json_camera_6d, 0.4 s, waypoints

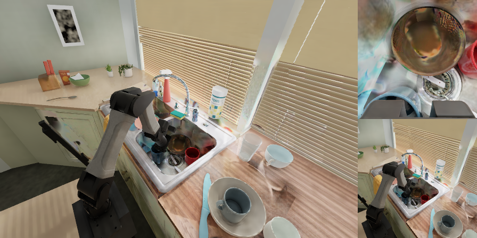R -96 204 892, 20 42 89, 88 32 -35, 7. Camera 611, 5 -80 -59
{"arm": {"position": [-0.096, 0.204, 0.892], "rotation": [0.430, -0.850, 0.304, 0.881, 0.321, -0.349], "gripper": 0.007}}

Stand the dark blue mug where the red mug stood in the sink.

{"arm": {"position": [-0.099, 0.230, 0.903], "rotation": [0.433, -0.842, 0.322, 0.881, 0.318, -0.352], "gripper": 0.000}}
